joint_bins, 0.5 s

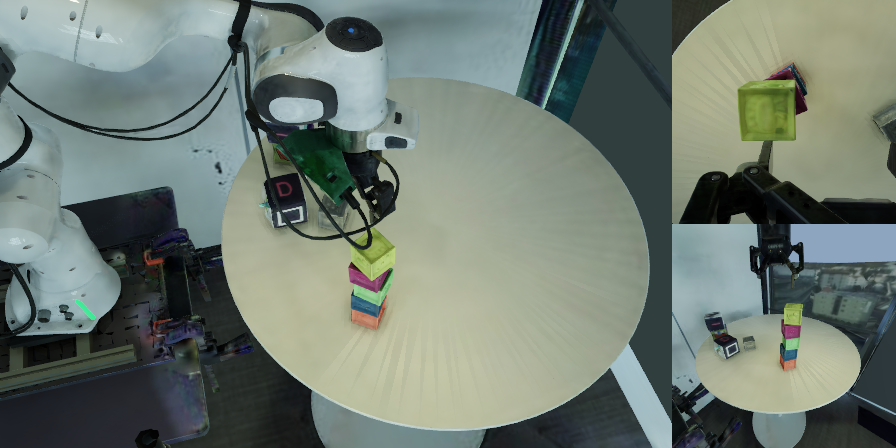R joints -6 -5 -8 -118 -3 116 -35, 525 -142 318, 4 -3 -100, -40 92 -5, 88. Camera 324 -791 1216, 14 56 -81, 97 -24 0

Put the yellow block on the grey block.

123 137 124 138 131 125 114 255
